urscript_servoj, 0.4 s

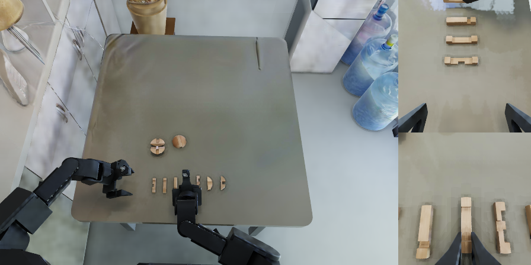R joints -24 8 65 -93 -12 -61 63, 423 -6 24, 66 3 -75, 6 -100 1, 10. L joints 50 -49 -66 78 45 -59 -25, 417 201 68, 3 -64 -77, -100 -5 0, 81. Camera 78 -49 1154, 45 0 -89, 3 -100 1
servoj([-0.4202, 0.1383, 1.1289, -1.6279, -0.2042, -1.0714, 1.1047]) # right
rq_move(230) # right
servoj([0.8647, -0.8477, -1.1490, 1.3602, 0.7792, -1.0216, -0.4398]) # left
rq_move(48) # left

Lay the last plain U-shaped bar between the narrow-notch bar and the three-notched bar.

servoj([-0.3998, 0.1369, 1.1217, -1.6280, -0.2266, -1.0658, 1.0880]) # right
rq_move(250) # right
rq_move(47) # left
